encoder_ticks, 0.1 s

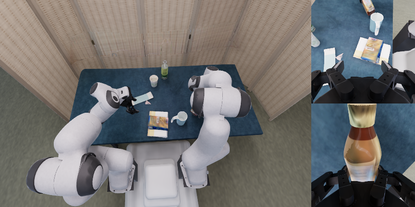R joints 20 10 -34 -138 4 133 -8, 423 -371 97, -23 2 -97, -80 -57 17, 54. L joints -11 -34 6 -163 -41 131 56, 350 120 249, 10 -57 -82, -98 -18 0, 85. Camera -169 -1 1174, 50 -1 -87, -5 -100 -2
2270,2161,1658,481,2098,3560,1958,54,1917,1656,2121,194,1577,3542,2687,85

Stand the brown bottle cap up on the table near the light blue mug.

2319,2093,1630,420,1944,3604,2161,14,1917,1656,2121,194,1577,3542,2687,85
